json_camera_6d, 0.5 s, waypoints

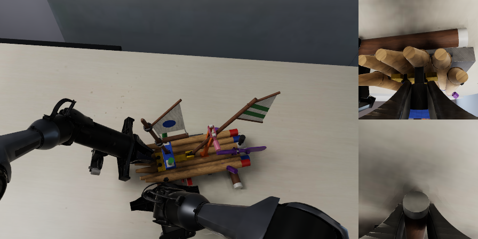R -39 203 728, -9 24 97, -97 19 -14, 21. L -82 94 721, 73 36 58, -3 -83 56, 16. Camera 734, 0 -55 -83
{"right": {"position": [-0.039, 0.203, 0.728], "rotation": [0.214, 0.952, -0.218, -0.973, 0.187, -0.139], "gripper": 0.021}, "left": {"position": [-0.082, 0.094, 0.721], "rotation": [-0.682, 0.428, 0.593, -0.033, -0.828, 0.560], "gripper": 0.016}}

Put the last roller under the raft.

{"right": {"position": [-0.041, 0.197, 0.730], "rotation": [0.202, 0.955, -0.219, -0.976, 0.177, -0.129], "gripper": 0.000}, "left": {"position": [-0.082, 0.094, 0.721], "rotation": [-0.681, 0.429, 0.593, -0.033, -0.827, 0.561], "gripper": 0.000}}
